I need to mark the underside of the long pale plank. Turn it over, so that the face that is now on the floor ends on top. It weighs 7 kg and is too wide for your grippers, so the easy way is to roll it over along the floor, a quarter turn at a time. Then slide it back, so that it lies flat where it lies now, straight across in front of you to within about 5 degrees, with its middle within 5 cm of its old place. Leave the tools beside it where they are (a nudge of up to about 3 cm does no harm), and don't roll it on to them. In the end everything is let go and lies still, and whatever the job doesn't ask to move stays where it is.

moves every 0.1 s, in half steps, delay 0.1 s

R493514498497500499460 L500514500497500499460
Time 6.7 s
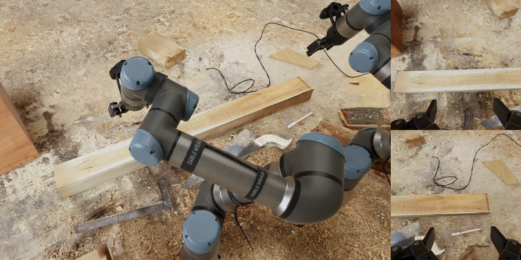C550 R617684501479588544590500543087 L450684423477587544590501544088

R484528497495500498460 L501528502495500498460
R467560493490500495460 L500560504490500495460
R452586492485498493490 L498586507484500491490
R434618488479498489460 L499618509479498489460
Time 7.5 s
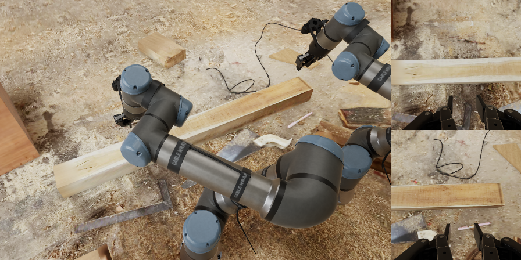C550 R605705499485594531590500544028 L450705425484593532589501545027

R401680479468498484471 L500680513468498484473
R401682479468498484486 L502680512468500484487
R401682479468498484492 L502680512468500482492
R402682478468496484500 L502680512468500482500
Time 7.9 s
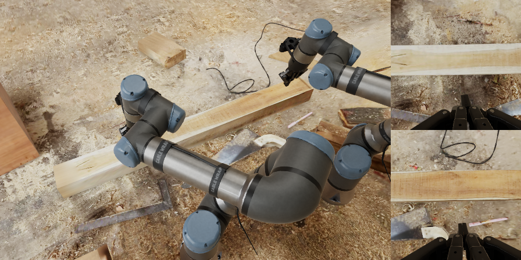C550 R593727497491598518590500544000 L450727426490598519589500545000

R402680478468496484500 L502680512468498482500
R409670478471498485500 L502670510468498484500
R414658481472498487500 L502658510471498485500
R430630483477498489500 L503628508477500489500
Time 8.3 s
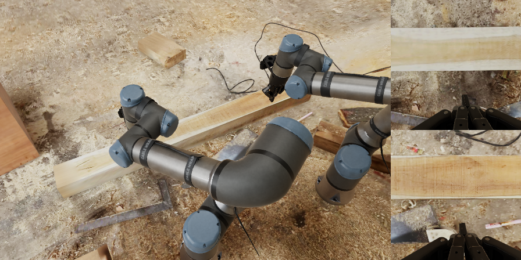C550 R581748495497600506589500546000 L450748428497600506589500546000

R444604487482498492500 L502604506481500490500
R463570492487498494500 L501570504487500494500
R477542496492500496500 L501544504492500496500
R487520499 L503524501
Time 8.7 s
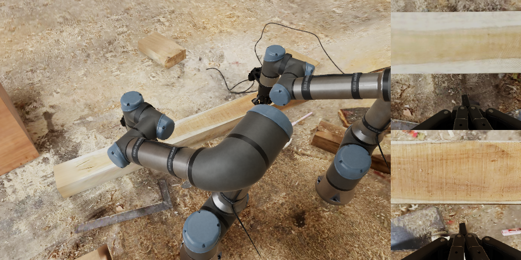C550 R575760493501600498589500546000 L450759428501600499589500546000

R491510499 L503512501
R494504500 L502506499
R496500500
hold
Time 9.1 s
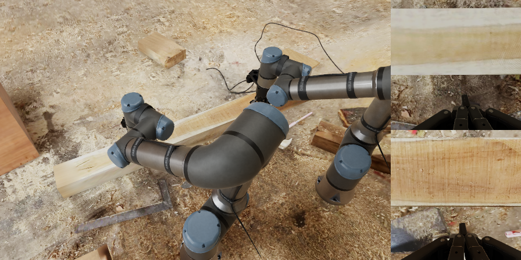C550 R574761493501600497589500546000 L450761428501600498589500546000

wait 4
R500518500 L499518503
R500536500 L497536503
R498566501 L494566507
R498594501 L493590509
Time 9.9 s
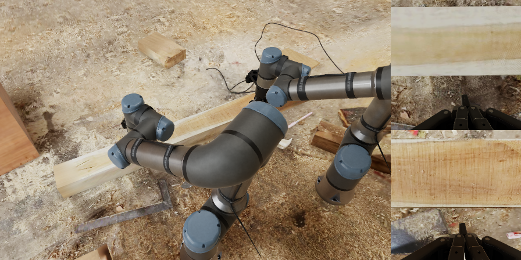C550 R574762493501600498589500546000 L450763429501600498589500546000

R495594508 L488592515
R493588515 L487586522
R492560518 L487558524
R492534520 L489530523
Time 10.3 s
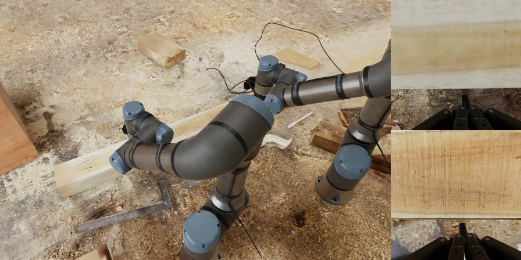C550 R572774494501600498589500546000 L448774431501600498589500546000

R494512519 L491508521
R494496519 L490492519
R494486519 L490484519
R495484517 L490482519
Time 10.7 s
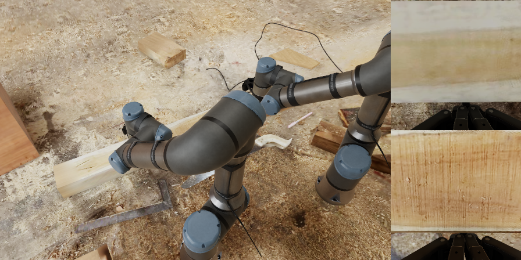C550 R571775496501600497589500546000 L447775433501600498589500546000

R495482517499502498500 L491480516497502499500
R494480517497502497500 L491478516495502498500
R492476518494502496500 L492476514492502495500
R492474518490502495500 L491472516489500493500
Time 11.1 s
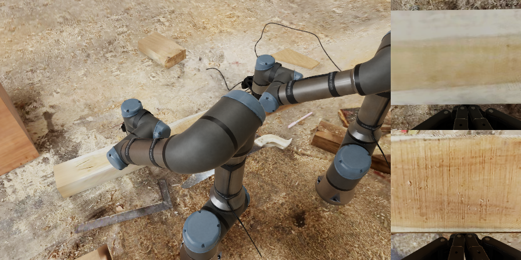C550 R571773497502600496589500546000 L447773434502600496589500546000

R492472518486500492500 L491472516486500492500
R492472518482500492500 L491470516484500491500
R492470518479500491500 L489470517481500490500
R492470520479500491500 L489468517479500491500
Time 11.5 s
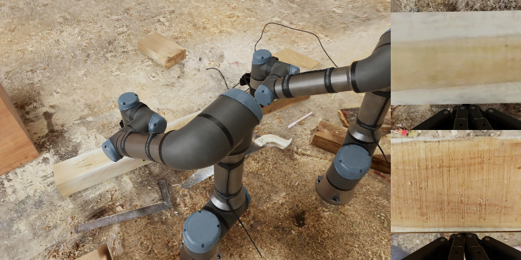C550 R570770499506599489589500546000 L446770436506599490589499545000

R491468521477500489500 L488466519476500487500
R489466523474500486500 L489464521472500487500
R488464526469500486500 L487462524469500486500
R487460528466500483500 L484460527466500483500
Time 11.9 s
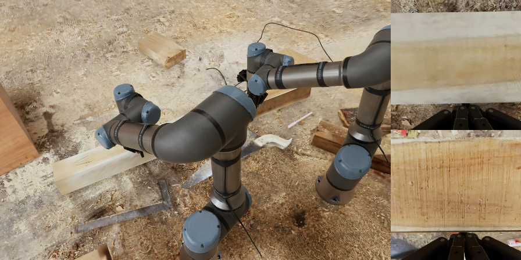C550 R569767501510598480589500546000 L445767438510598481589499545000

R485458533461500480500 L484458532461500482500
R482456537458500479500 L481454535458500479500
R480454544453500477500 L477452542453500477500
R478452549448500474500 L475450548448500474500
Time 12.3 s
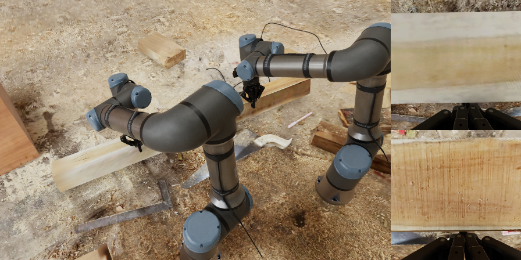C550 R567761505519591463589500546000 L443762441519591463589500546000

R474456557448500474500 L471452555448500474500
R472458562450500474500 L469454560450500474500
R468462569463500482500 L464458569463500482500
R465466577474500488500 L462462576474500488500
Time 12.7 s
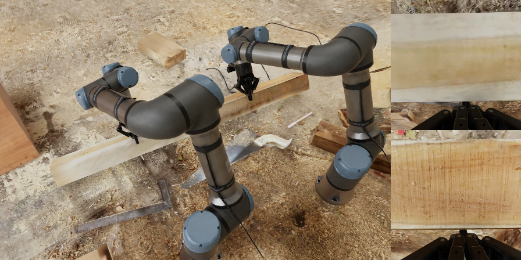C550 R564755511529579445589500546000 L439756448528579445589500546000

R462474582485502493500 L460470581486500492500
R461478585492502496500 L457476584492500496500
R461478585500500500500 L457474584500500500500
R461474585505500502500 L458470584505500502500
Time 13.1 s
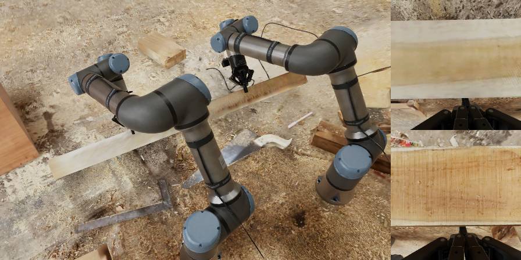C550 R559752521530574441589500545000 L434752458530574441589500546000

R474474597518500508500 L441470582516500509500
R487474609526500514500 L424472577526500514500
R509488635537500518500 L389486575537500518500
R527502659544500522500 L359500574544500522500
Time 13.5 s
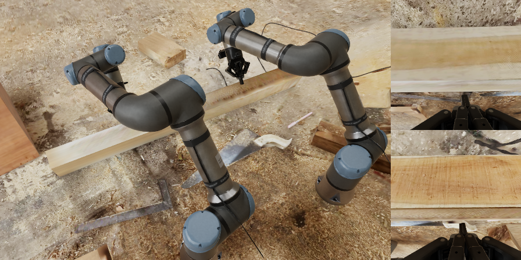C550 R555749533527580447589500546000 L427749467527580446589500545000

R537514670547500523500 L342512569548500525500
R543520674550500524500 L335520567550500524500
R533528646542500521500 L365530561542500521500
R521538614534500517500 L394536554534500517500
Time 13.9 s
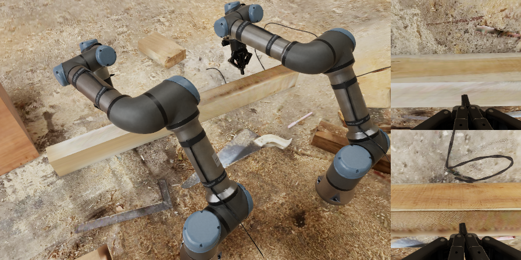C550 R559751553519591463589500546000 L409751476519591463589500545000

R513532574521500511500 L433530538523500511500
R506524545513500506500 L461524523514500508500
R505514524508500504500 L479516512508500504500
R504508511 L489508506
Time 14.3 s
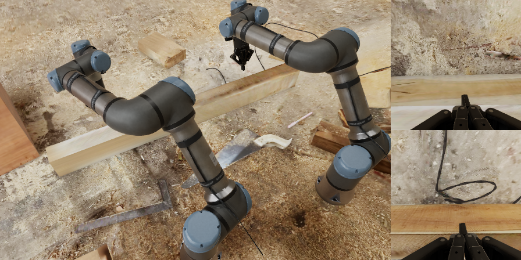C550 R560754561514595472589500546000 L401754480514595472589500545000

R504508505 L494504502
R505504502 L496502500
R504502500
hold
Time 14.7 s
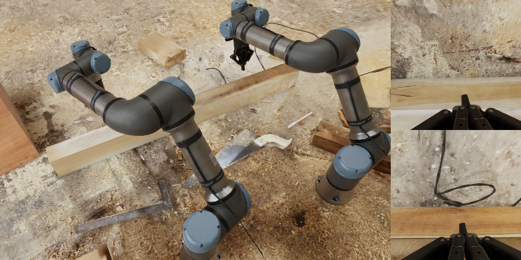C550 R560755562514595473589500546000 L400754481514595473589500545000

hold
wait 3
R499516498 L504518499
R501534497 L505534496
R504570492 L505570492
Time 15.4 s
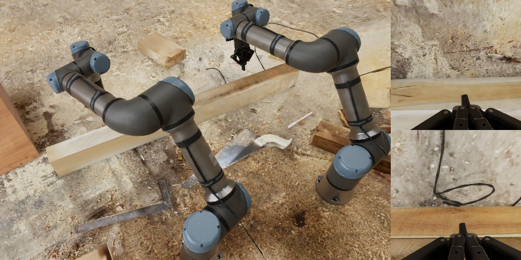C550 R561755562514595473589500546000 L400756480514595473589500545000

R505600490 L507600489
R505626485 L508622486503500501500
R506640483503500501500 L507636485
R509628479 L509624479
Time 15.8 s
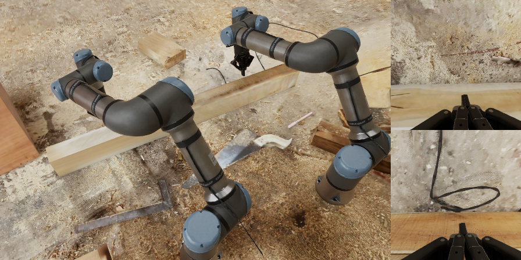C550 R562767561514595473589500546000 L401768479514595473589500545000

R510610475 L511606477
R510578475 L513574476
R510552475 L513548476
R509528478 L510526481
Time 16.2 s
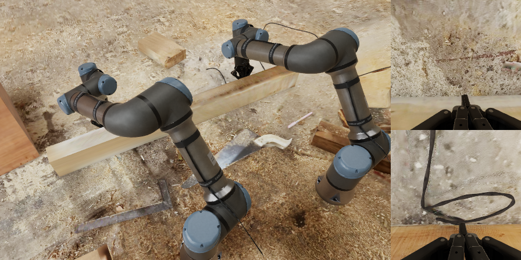C550 R563779558513596474589500546000 L403780476514595473589500545000

R506512483 L509508484
R503502486 L506496487
R502498489 L505492490
R501496491 L504490492
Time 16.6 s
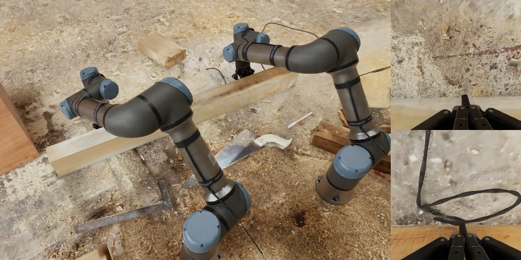C550 R564781556513596474589500546000 L404781474514595473589499545000

R501496491 L502490493
R501496491 L502490493
R502496489 L504488492
R504494488 L503488490
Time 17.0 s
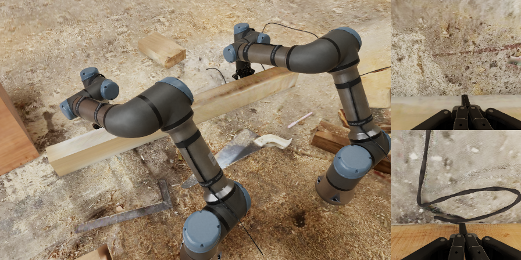C550 R564780556513596475589500546000 L404781474514595474589499545000

R503494486 L505488490
R503494486 L505488490
R503496486 L505488490
R503496486 L505490490
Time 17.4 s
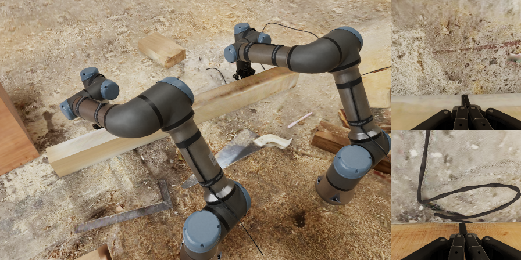C550 R565779555513596475589500546000 L405780473514595474589499545000

R503496486 L504490488
R503496486 L504490488501500502500
R503496486 L504490488
R503496486 L504490488
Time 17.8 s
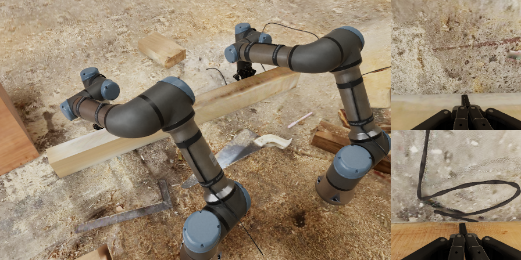C550 R565779554513596475589500546000 L405780472514596474589500545000

R503496486 L504490488
R505496485500500500500 L504490488503500501500
R505498485 L506490487
R505498485 L506490487
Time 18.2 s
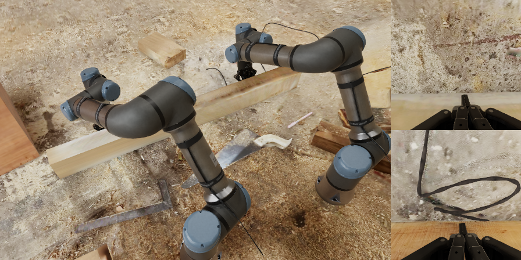C550 R566778553513596475589500546000 L406779471513596475589500545000

R505498485 L506492487
R505498485500500500500 L506492487
R505498483 L506492487
R505498483501500502500 L506492487
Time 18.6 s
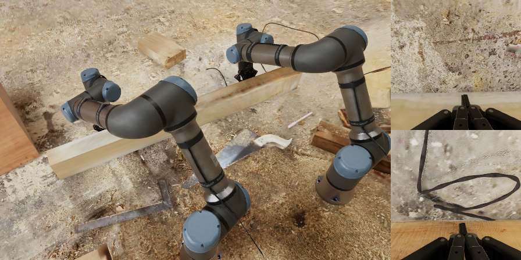C550 R567778552513596475589500546000 L406779470513596476589500545000

R505498483 L506492487501500502500
R505498483 L506492487
R505498483 L506492487
R505498483500500500500 L504492488
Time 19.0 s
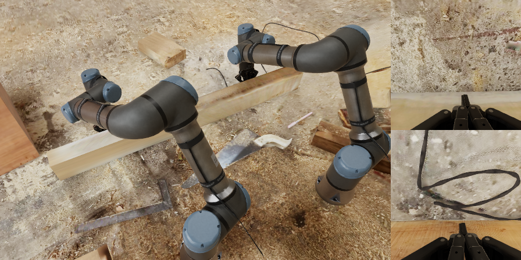C550 R567777550512596476589500546000 L407778469512596476589500545000

R505496483 L504492488
R505496485 L504492488503500501500
R505498485 L506490487
R505498485502500499500 L506490487
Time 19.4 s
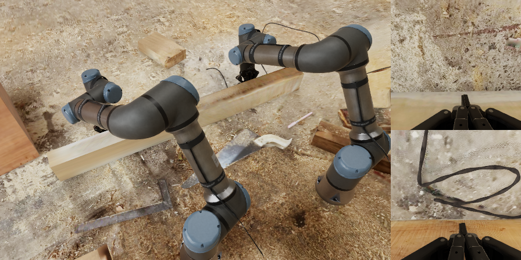C550 R568777549512597477589500546000 L407778468512596477589500545000

R503498486 L506490487
R505498485 L506492487
R505496485 L504492488
R505496485 L504492488
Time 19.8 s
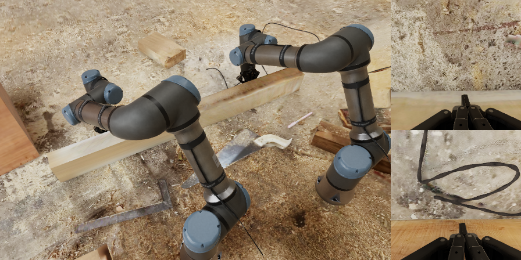C550 R568776548512597478589500546000 L408777466512597477589500545000

R505496483500500500500 L506492487501500502500
R505498485 L506492487
R505498485 L506492487
R503498486501502502500 L506492487
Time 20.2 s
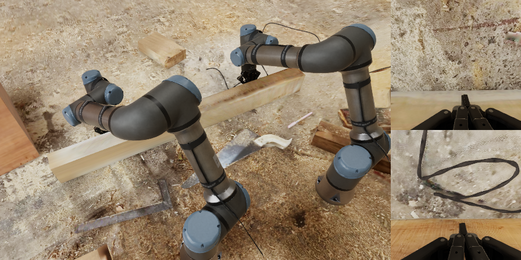C550 R569776547511597478589500546000 L408777465511597478589500545000

R505498485 L506490487503500501500
R503498486 L505492490
R503498486 L505492490
R501502491 L502496495
